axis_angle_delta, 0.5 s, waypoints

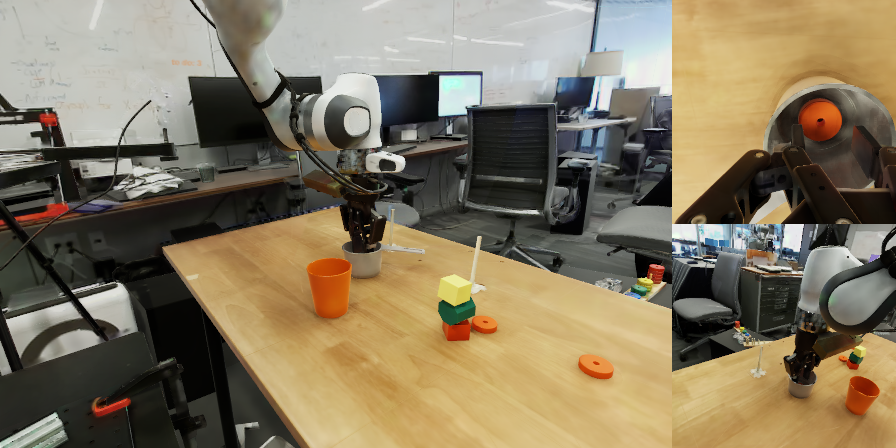R 622 245 48, 0 0 -100, 5 100 0, 42. Camera 198 -342 337, 50 81 -30, 84 -54 -5

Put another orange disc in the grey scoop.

position: -0.3 -5.1 7.8; rotation: -0.02 -0.52 0.85 0.3; gripper: 6.4
